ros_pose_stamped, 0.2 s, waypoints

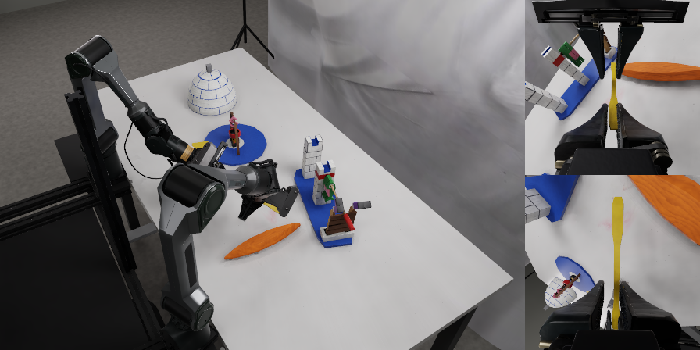R 293 -65 119, 21 56 -80, -79 -38 -48, 19. L 252 0 124, 61 -60 -53, -79 -39 -47, 11. Camera -127 -825 1009, 36 63 -69, 86 -50 0
right_pose: {position: {x: 0.2931, y: -0.0646, z: 0.1188}, orientation: {x: -0.828, y: 0.461, z: 0.046, w: 0.315}}
right_gripper: {position: 0.0193}
left_pose: {position: {x: 0.2525, y: 0.0003, z: 0.1240}, orientation: {x: 0.677, y: -0.552, z: 0.485, w: 0.046}}
left_gripper: {position: 0.0106}

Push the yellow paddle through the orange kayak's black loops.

right_pose: {position: {x: 0.2675, y: -0.0813, z: 0.1374}, orientation: {x: -0.862, y: 0.423, z: 0.044, w: 0.276}}
right_gripper: {position: 0.0215}
left_pose: {position: {x: 0.2524, y: 0.0025, z: 0.1251}, orientation: {x: 0.675, y: -0.554, z: 0.486, w: 0.041}}
left_gripper: {position: 0.0010}
